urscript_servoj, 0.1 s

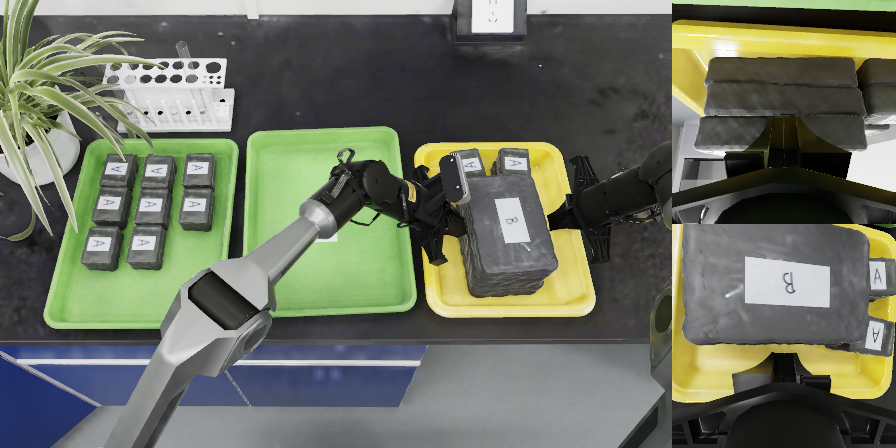R joints -15 117 -86 24 63 55, 419 -336 94, 18 33 -93, 97 10 23, 0. L joints -39 145 -127 -43 51 65, 408 -172 96, 7 -72 -69, 99 10 0, 0. Camera -25 6 896, 48 1 -88, 2 -100 -1
servoj([-0.2703, 2.0395, -1.5049, 0.4194, 1.0934, 0.9662]) # right
rq_move(255) # right
servoj([-0.6729, 2.5244, -2.2214, -0.7447, 0.8850, 1.1357]) # left
rq_move(255) # left

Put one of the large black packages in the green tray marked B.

servoj([-0.2531, 2.0260, -1.4741, 0.4351, 1.0573, 0.9636]) # right
servoj([-0.6857, 2.5634, -2.2762, -0.7216, 0.8943, 1.1049]) # left
